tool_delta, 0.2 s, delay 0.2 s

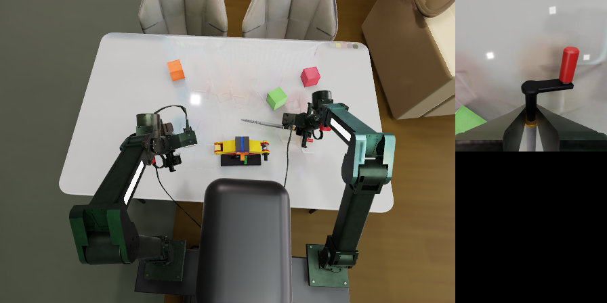R 272 904 421, -22 95 22, -21 17 -96, 12. L -189 797 312, 20 91 37, -24 -32 92, 63. Camera 949, -1 94 34, 100 1 0

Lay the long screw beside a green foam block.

R502500510494500503488 L500500500500500500501
